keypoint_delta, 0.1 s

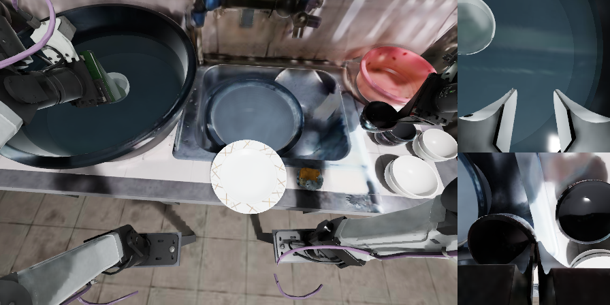R 452 406 276, 1 86 51, 93 18 -32, 3. L -286 369 318, 16 59 79, 97 -23 -3, 45. Camera 752, 1 92 39, 100 -2 0

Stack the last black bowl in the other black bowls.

R529489496497500499488499503 L472503511496496507488498502
